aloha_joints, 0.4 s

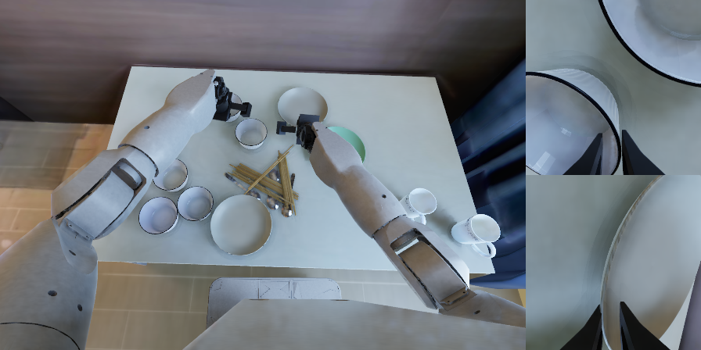R joints -21 -12 36 65 58 -28 31, 698 -98 33, 66 -1 -75, 74 -7 66, 13. L joints 43 24 -55 -53 -38 11 59, 723 193 59, 23 -4 -97, -95 18 -24, 15. Torso joints -442. Base. Head 0 67. Camera 159 60 840, 39 -1 -92, 1 -100 1
[0.747, 0.418, -0.968, -0.919, -0.657, 0.188, 1.023, 0.17, -0.363, -0.213, 0.623, 1.127, 1.012, -0.492, 0.548, 0.14, -0.442, 0.000, 0.000, 0.000, 0.000, 1.162]

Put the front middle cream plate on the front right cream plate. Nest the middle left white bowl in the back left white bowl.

[0.745, 0.469, -0.963, -1.049, -0.657, 0.220, 1.079, 0.18, -0.303, -0.271, 0.635, 1.318, 1.028, -0.538, 0.631, 0.15, -0.442, 0.000, 0.000, 0.000, 0.000, 1.164]
